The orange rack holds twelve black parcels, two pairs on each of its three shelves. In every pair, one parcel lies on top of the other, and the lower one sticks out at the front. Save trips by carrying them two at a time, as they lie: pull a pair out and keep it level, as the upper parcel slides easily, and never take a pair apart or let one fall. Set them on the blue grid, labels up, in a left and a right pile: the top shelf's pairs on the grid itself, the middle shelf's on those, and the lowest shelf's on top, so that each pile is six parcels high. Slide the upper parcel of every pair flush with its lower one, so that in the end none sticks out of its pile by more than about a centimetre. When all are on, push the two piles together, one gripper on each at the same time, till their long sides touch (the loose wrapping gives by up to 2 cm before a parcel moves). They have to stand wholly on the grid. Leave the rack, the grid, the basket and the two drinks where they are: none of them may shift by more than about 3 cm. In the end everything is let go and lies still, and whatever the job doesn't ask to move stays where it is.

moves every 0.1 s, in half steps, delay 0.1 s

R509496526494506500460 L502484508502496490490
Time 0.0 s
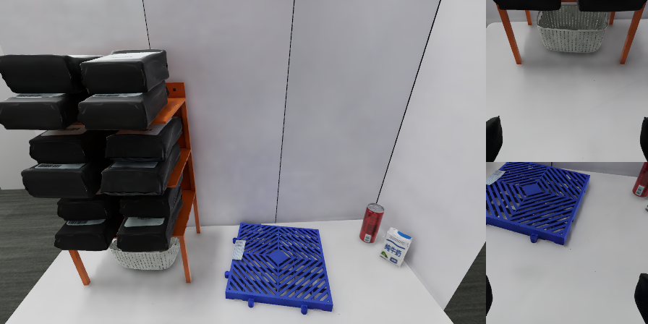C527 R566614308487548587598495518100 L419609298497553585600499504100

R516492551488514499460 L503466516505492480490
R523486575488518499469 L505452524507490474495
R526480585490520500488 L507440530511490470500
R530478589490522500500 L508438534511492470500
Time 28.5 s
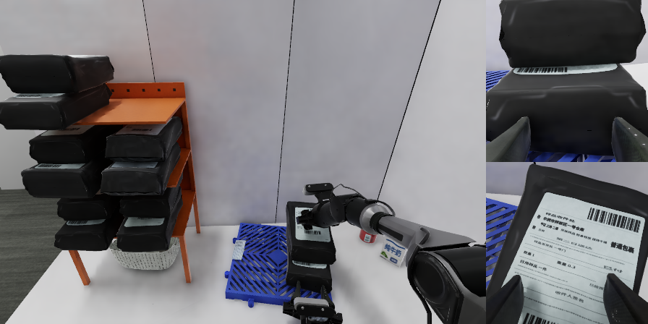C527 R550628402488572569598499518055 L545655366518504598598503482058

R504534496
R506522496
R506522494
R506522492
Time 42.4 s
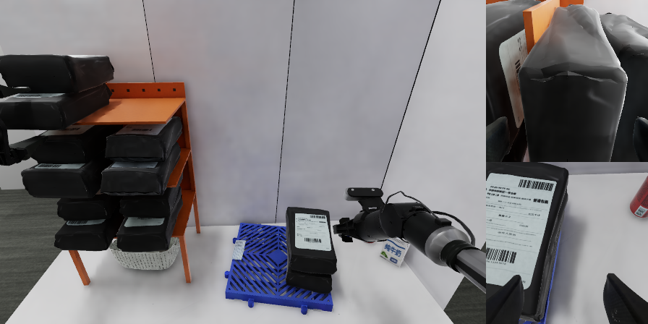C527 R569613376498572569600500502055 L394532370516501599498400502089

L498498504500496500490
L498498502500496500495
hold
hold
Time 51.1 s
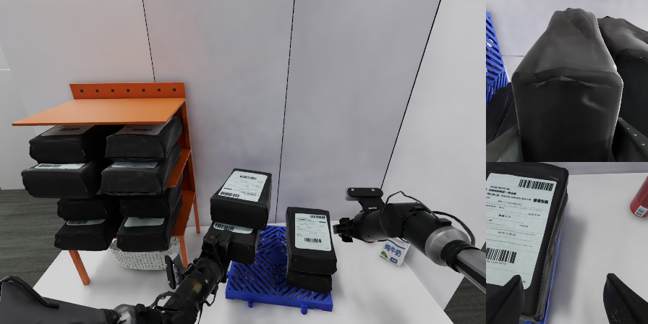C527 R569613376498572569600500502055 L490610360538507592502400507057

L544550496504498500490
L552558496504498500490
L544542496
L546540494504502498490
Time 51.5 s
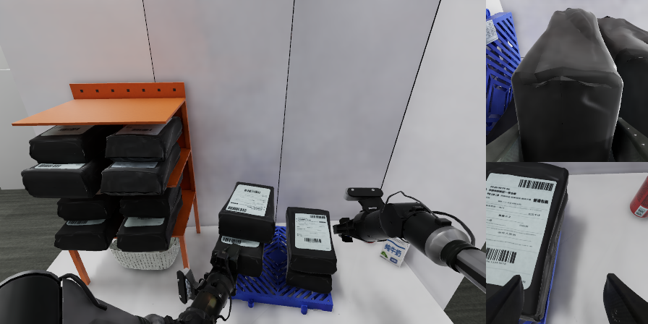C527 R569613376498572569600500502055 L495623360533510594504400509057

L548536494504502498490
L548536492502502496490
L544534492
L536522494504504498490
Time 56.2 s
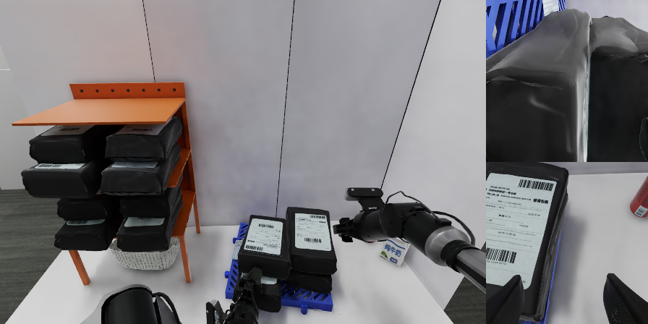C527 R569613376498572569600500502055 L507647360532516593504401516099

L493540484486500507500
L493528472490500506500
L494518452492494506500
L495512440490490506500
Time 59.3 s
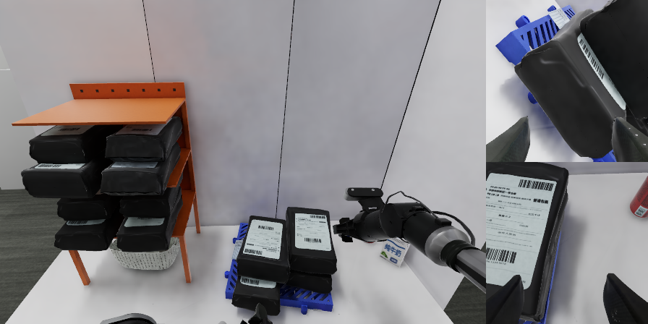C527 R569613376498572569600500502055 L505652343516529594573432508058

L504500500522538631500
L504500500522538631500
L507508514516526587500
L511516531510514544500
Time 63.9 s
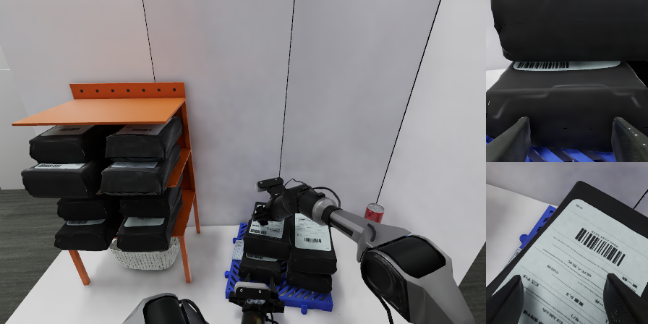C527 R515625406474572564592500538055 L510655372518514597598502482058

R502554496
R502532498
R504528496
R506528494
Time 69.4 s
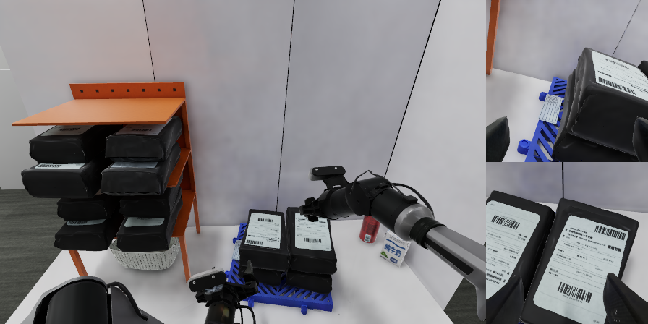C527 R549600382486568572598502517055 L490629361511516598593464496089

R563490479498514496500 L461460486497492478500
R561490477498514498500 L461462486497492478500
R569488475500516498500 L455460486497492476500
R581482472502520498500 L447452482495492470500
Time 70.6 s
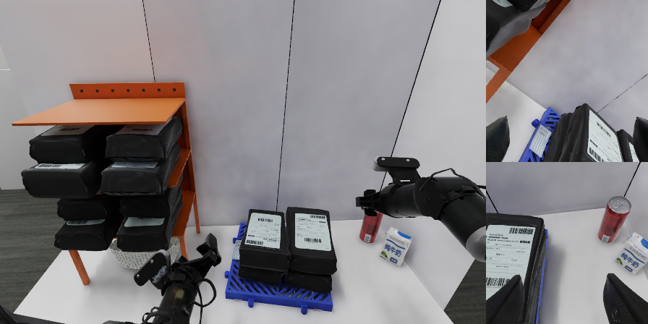C527 R579587371507562578600500491055 L472607355506512599572431505089

R551492478500514500500 L447450482500494466500
R527504489498506500500 L443448479500494464500
R510508496 L453458482499496470500
R506508498 L451458482499496468500
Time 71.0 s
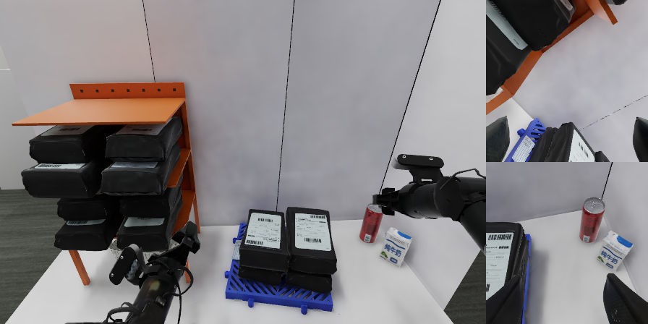C527 R586585369512560579599501484055 L463598353504510599557418506089

R506508498 L449456480500496466500
R506508498 L457464482499496470500
R506508498 L455460482501496470500
R504508498 L451456482502498466500
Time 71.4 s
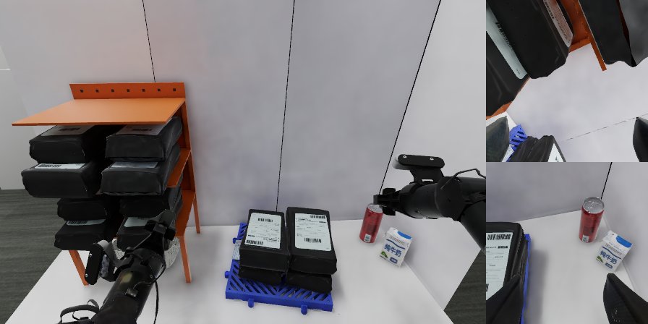C527 R586585369513560579599500484055 L454588350501507600539408506089

R502506500 L459462484501498472500
L461462482501500470500
L463462482503500470500
L465460484503500470500
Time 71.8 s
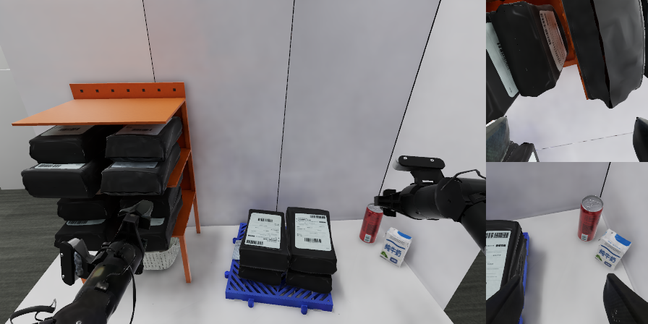C527 R587586368513561578599500484055 L448582348500505600525403505089

L476472489503500480500
L482476491501502482500
L484478491501502484500
L486476491503502484500
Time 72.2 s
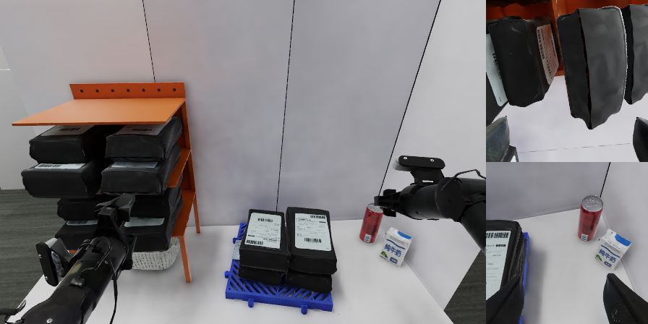C527 R587586368513561578599500484055 L442577346498503600513401503089

L488478491503502486500
L490480494503502488500
L492482494501502488500
L492484494500502490500
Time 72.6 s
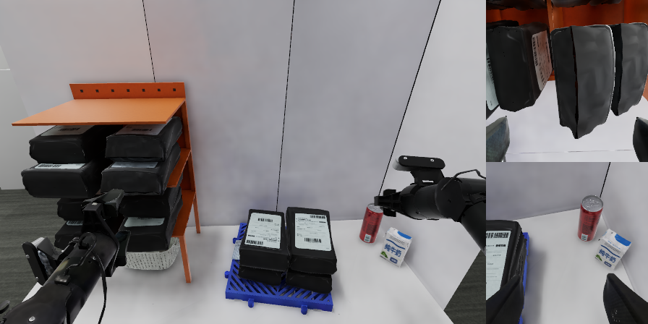C527 R587586368513561578599500484055 L439574345497501600505400501089

L492484494500502490500
L494486494502504492500
L500490496502504494500
L504494498
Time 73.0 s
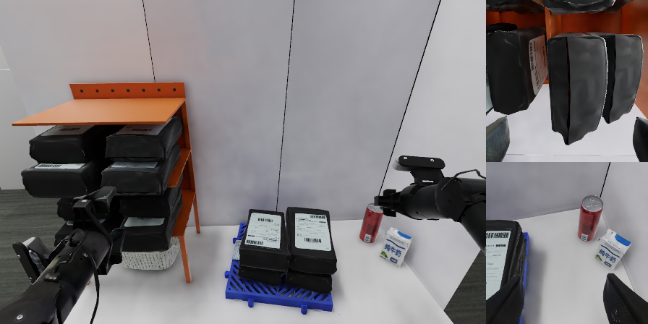C527 R587586368513561578599500484055 L437572345496501600501400501089

L506496498
L506496498
L506496498
L504496498
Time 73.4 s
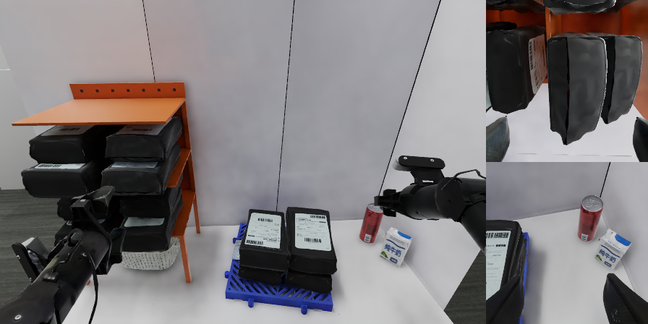C527 R587586368513561578599500484055 L438572344497501600500400501089

L502496498
hold
hold
hold
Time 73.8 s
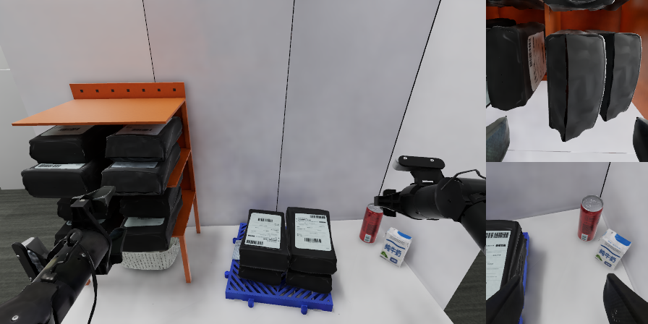C527 R587586368513561578599500484055 L438572344498501600499400501089

R484516509498496500500
R467532521494490500500
R452546534492486500500
R444552540494484498500
R446550540496484498500
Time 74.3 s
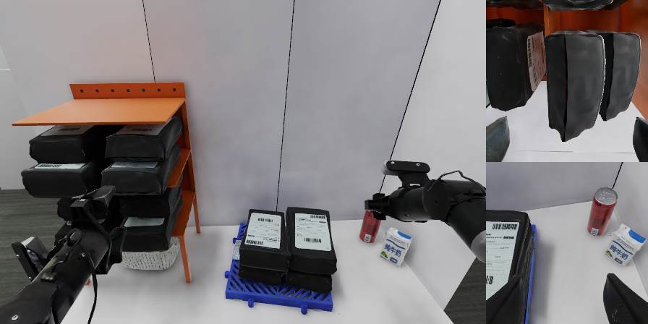C527 R580593372507565576600500490055 L438572344498501600500400501089

R446548540496484498500
R444548542496484498500
R446546540498484498500
R444548540498486500500
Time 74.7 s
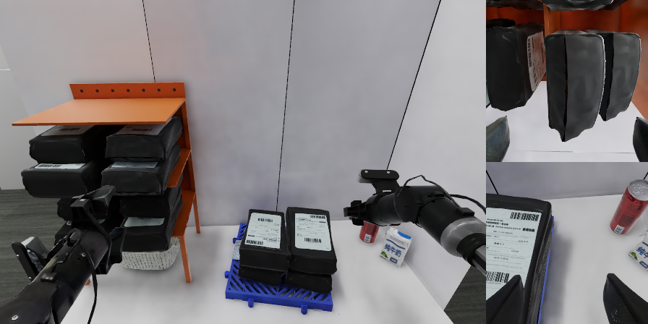C527 R573601378501568573600500498055 L438572344498501600500400501089

R442550539498486500500
R442548537498486500500
R442548537498486498500
R444546538498486498500
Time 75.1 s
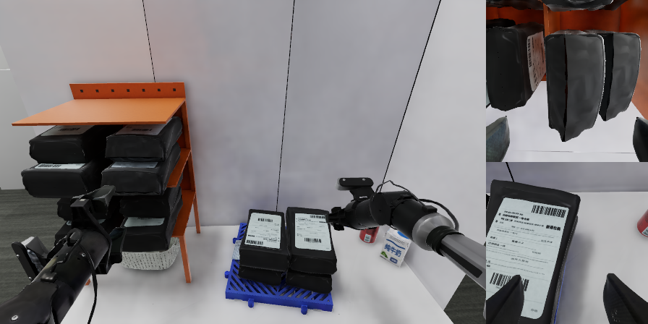C527 R564610383496571571600500506055 L438572344498501600500400501089

R446540536500486498500
R461522528502490500500
R465514526504492500500
R467508525504492500500
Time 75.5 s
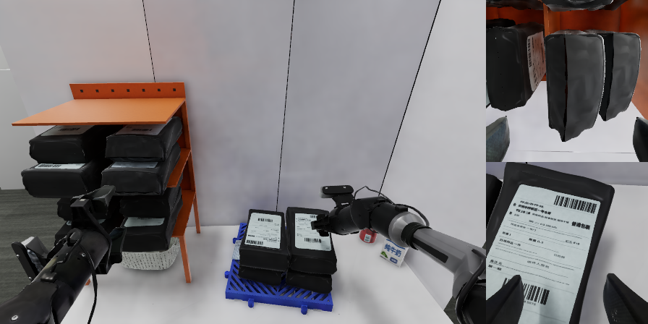C527 R557620388492573568599500512055 L438572344498501600500400501089

R467508523504492500500
R471506519504494500500
R475502517506494500500
R477500515506496500500
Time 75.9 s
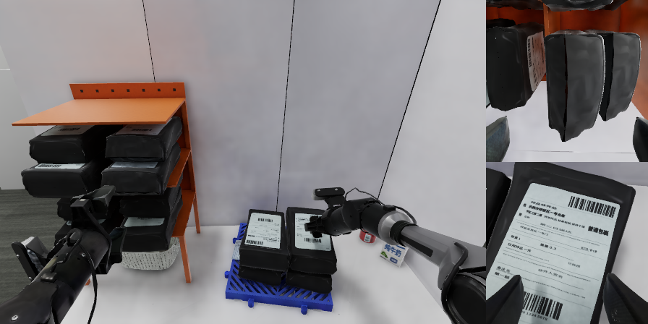C527 R553623390490574567599500515055 L438572344498501600500400501089

R479498515506496500500
R479498515504496500500
R481498515504496500500
R485494513506496500500
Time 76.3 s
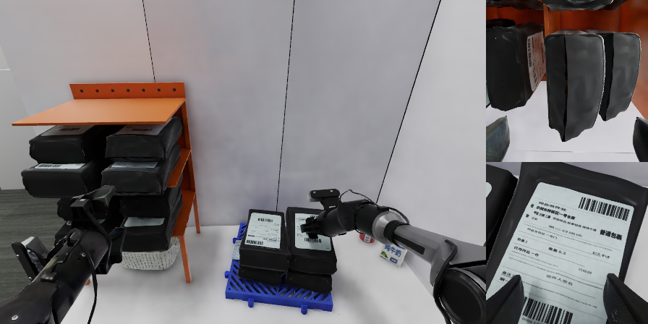C527 R551625391489574566599500517055 L438572344498501600500400501089

R488492509506498500500
R490488508506498500500
R490488506
R492488506
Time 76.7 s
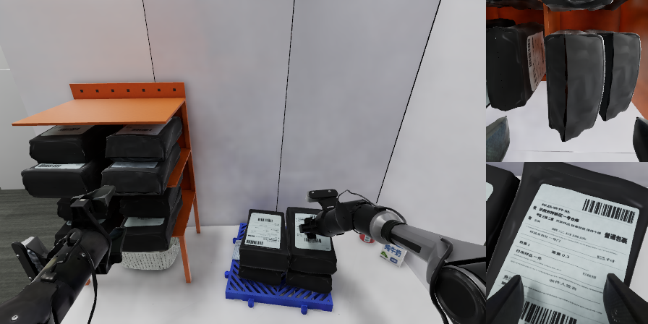C527 R550625392488574566599500517055 L438572344498501600500400501089

R492488506
R494490506
R496492504
R498496502
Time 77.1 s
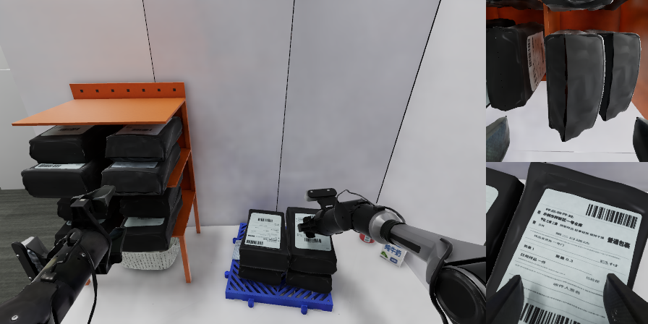C527 R549624393488573568598500518055 L438572344498501600500400501089

hold
hold
hold
R500524500
R500550500
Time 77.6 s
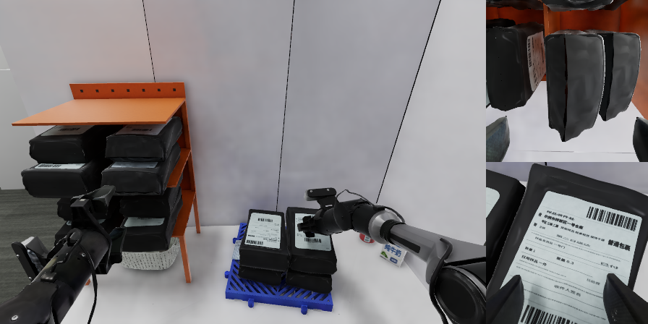C527 R549624393488572568598500518055 L438572344498501600500400501089

R500556498
R502554496
R502532496
R502522494
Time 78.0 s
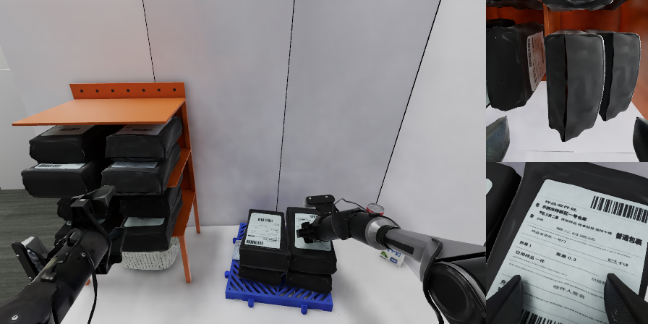C527 R549629394487571570598500518055 L438572344498501600500400501089

R504522492
R504522492494500500500
R504522492494500500500
R504522492494500500500
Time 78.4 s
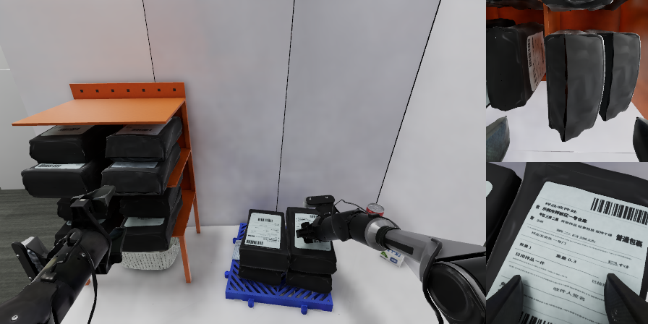C527 R549630394487570570598500518055 L438572344498501600500400501089

R495520482494500500500
R487518473494498500500
R487518467494500500500
R486516463492498498500
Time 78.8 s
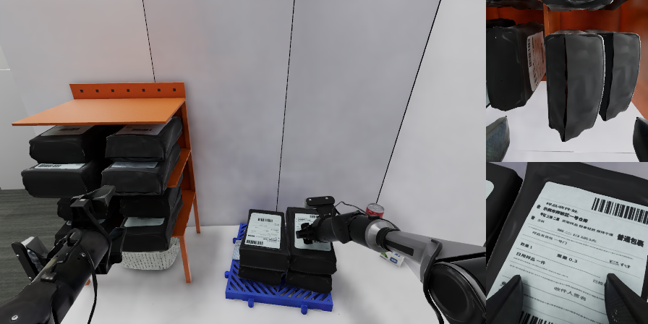C527 R548630393487569571598500518055 L438572344498501600500400501089

R489516469490498498500
R495514476490498498500
R497510480490500498500
R497506482492500498500
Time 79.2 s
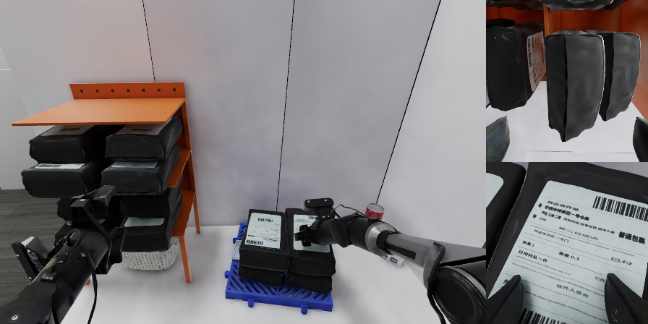C527 R547630392487569571598501518055 L438572344498501600500400501089

R497502482492500498500
R499498484494498498500
R501496486494498498500
R501492488494498498500
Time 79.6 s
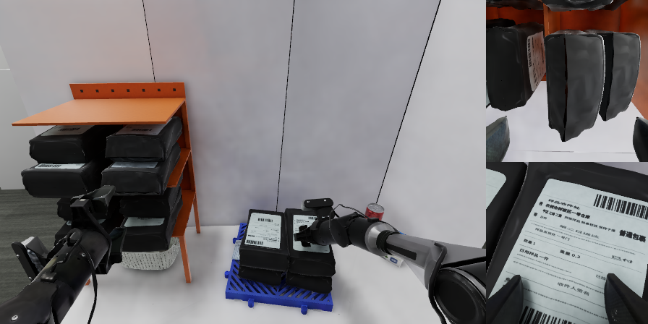C527 R547630391487570570598500518055 L438572344498501600500400501089

R501486488494500498500
R500478490
R500452492
R500428496
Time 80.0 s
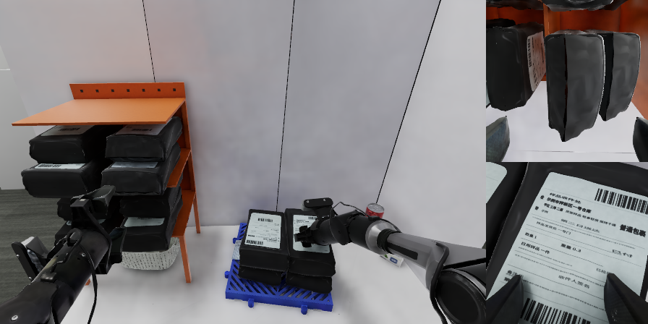C527 R547629389488573567598499519055 L438572344498501600500400501089

R500432500
R498448500
R496468500
R496474500
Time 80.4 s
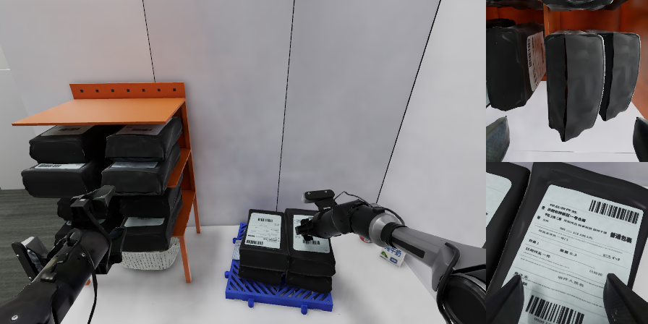C527 R547624389488574566598499518055 L438572344498501600500400501089

R496474502
R498474502506500502500
R498478502
R498484502
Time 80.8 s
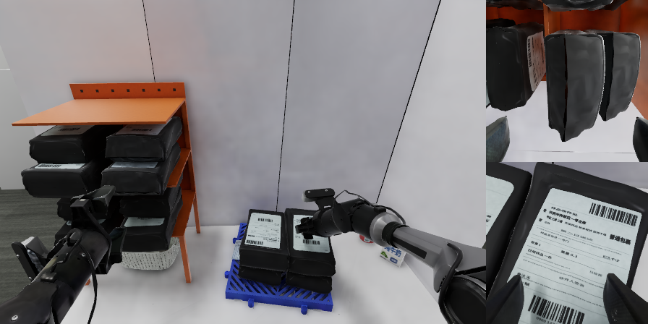C527 R547622389488573567598499518055 L438572344498501600500400501089

R498492500
hold
hold
hold
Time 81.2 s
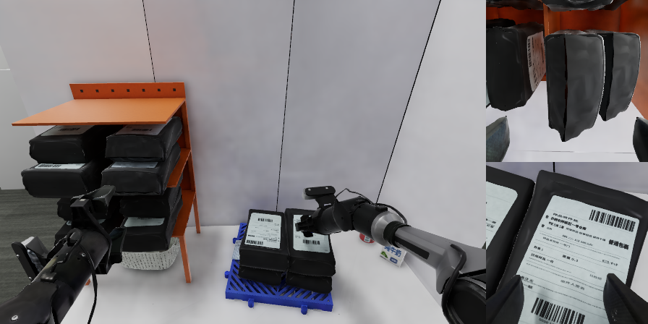C527 R547620389488572568598500518055 L438572344498501600500400501089

hold
R518488491500504500500 L503492524502500500500
R535474482502506500500 L506482548506500500500
R551460472504510500500 L505484566506502498500
R565456469504514500500 L509496576
R563460471502514498500 L507506570
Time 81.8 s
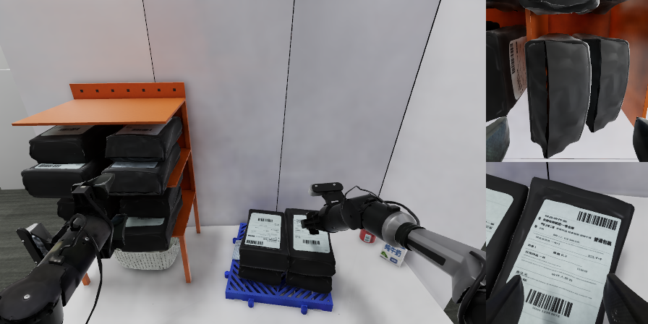C527 R552613386490570571599500515055 L437567352497496600498400496089

R565460469502514498500 L499516568496502502500
R566460467502516498500 L489524566492502504500
R565462469502516500500 L485524561492502502500
R565460469504516500500 L494518554494502502500
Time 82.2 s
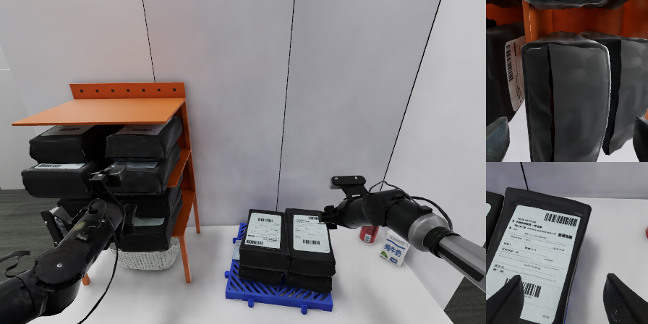C527 R562605381496568573600499507055 L436570363499500600499400500089

R568460467504516500500 L500514550
R562462467504516500500 L502510544
R564460467504516500500 L500510536
R566458467504518500500 L501510530
